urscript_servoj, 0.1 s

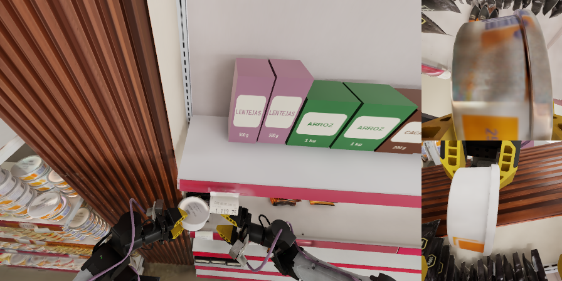R joints 45 67 18 52 -32 -79, 178 -12 228, 23 97 6, 14 -9 99, 93. L joints -30 28 24 -12 27 -91, 176 122 221, 51 -82 -24, 26 -12 96, 48. Camera -56 29 852, 71 3 -71, 6 -100 3
servoj([0.7873, 1.1629, 0.3151, 0.9120, -0.5533, -1.3828]) # right
rq_move(4) # right
servoj([-0.5153, 0.4808, 0.4200, -0.2155, 0.4793, -1.5940]) # left
rq_move(125) # left

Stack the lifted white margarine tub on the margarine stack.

servoj([0.7642, 1.1310, 0.2848, 0.8916, -0.5689, -1.3708]) # right
rq_move(0) # right
servoj([-0.4421, 0.4582, 0.4891, -0.3996, 0.5283, -1.5589]) # left
rq_move(242) # left
